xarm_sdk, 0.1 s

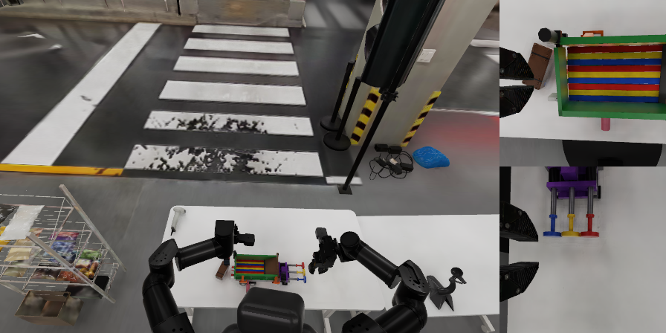R 387 -298 160, 0 0 -100, -3 -100 0, 25. L 436 138 151, -18 1 -98, -98 3 18, 7. Camera -95 78 1398, 69 -4 -72, -2 -100 3
right.set_servo_cartesian([386.9, -298.3, 159.9, -179.8, 0.0, -1.6])
right.set_gripper_position(212)
left.set_servo_cartesian([435.6, 138.0, 151.2, 169.9, 0.1, -91.5])
left.set_gripper_position(56)

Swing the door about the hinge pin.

right.set_servo_cartesian([387.0, -298.5, 160.0, -179.9, -0.1, -1.7])
right.set_gripper_position(201)
left.set_servo_cartesian([436.8, 154.0, 186.3, 170.4, 0.1, -91.5])
left.set_gripper_position(392)
